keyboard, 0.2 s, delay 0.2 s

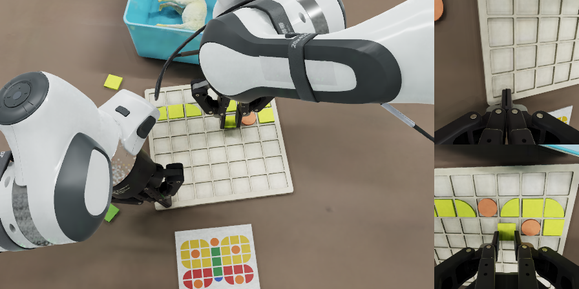R 21 835 473, -8 99 -14, 99 10 10, 23. L -78 841 339, 36 93 5, 93 -37 9, 0. Camera 860, 0 89 46, 100 0 0

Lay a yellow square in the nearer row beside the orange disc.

R> d6 w4 x23
